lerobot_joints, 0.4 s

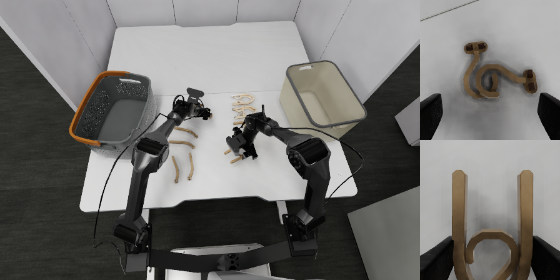R joints 24 116 -76 11 56 -95, 326 -118 59, -8 16 -98, 91 41 -1, 67. L joints -24 138 -111 -1 33 -1, 552 62 68, 52 -22 -83, -41 -91 -1, 89. Camera -117 46 993, 48 -3 -88, -6 -100 0
{"right_j1.pos": 23.5, "right_j2.pos": 115.8, "right_j3.pos": -75.6, "right_j4.pos": 10.5, "right_j5.pos": 55.8, "right_j6.pos": -95.0, "right_grip.pos": 67, "left_j1.pos": -23.5, "left_j2.pos": 137.5, "left_j3.pos": -110.9, "left_j4.pos": -0.7, "left_j5.pos": 33.2, "left_j6.pos": -1.3, "left_grip.pos": 89}

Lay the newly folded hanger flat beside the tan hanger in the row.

{"right_j1.pos": 15.3, "right_j2.pos": 118.1, "right_j3.pos": -82.8, "right_j4.pos": 9.8, "right_j5.pos": 59.0, "right_j6.pos": -84.0, "right_grip.pos": 56, "left_j1.pos": -23.5, "left_j2.pos": 137.5, "left_j3.pos": -110.9, "left_j4.pos": -0.7, "left_j5.pos": 33.2, "left_j6.pos": -1.3, "left_grip.pos": 90}
